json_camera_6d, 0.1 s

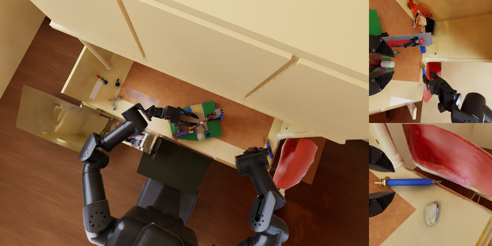R 473 152 1060, 66 -14 74, -71 22 67, 33. L 60 -11 965, 95 20 25, -18 98 -11, 22. Camera 1126, 0 -12 -99
{"right": {"position": [0.473, 0.152, 1.060], "rotation": [0.258, 0.965, -0.045, -0.706, 0.220, 0.673], "gripper": 0.033}, "left": {"position": [0.060, -0.011, 0.965], "rotation": [0.268, -0.063, -0.961, -0.177, 0.978, -0.114], "gripper": 0.022}}

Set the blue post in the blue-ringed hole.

{"right": {"position": [0.476, 0.153, 1.063], "rotation": [0.258, 0.965, -0.048, -0.704, 0.222, 0.675], "gripper": 0.034}, "left": {"position": [0.060, -0.011, 0.965], "rotation": [0.268, -0.063, -0.961, -0.178, 0.978, -0.113], "gripper": 0.023}}
